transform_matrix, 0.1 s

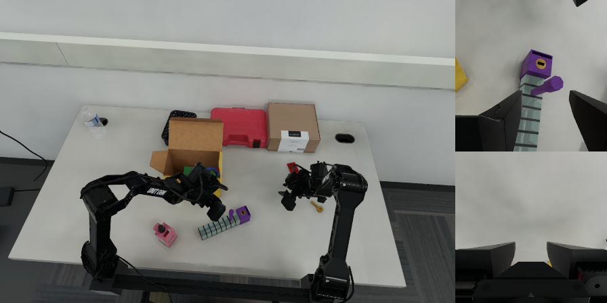R 407 -255 48, 32 61 -73, -88 48 2, 41. L 261 7 175, 15 -63 -77, -75 -58 33, 41. Camera -138 -41 1136, 55 3 -84, 9 -100 2
right matrix: -0.357 -0.879 0.315 0.407 -0.632 0.476 0.612 -0.255 -0.688 0.019 -0.725 0.048; gripper: 0.041
left matrix: 0.650 -0.745 0.150 0.261 -0.522 -0.581 -0.625 0.007 0.553 0.328 -0.766 0.175; gripper: 0.041

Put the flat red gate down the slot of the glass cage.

right matrix: -0.469 -0.781 0.413 0.423 -0.557 0.625 0.547 -0.275 -0.685 0.027 -0.728 0.046; gripper: 0.050
left matrix: 0.651 -0.745 0.149 0.261 -0.522 -0.581 -0.625 0.007 0.552 0.328 -0.767 0.175
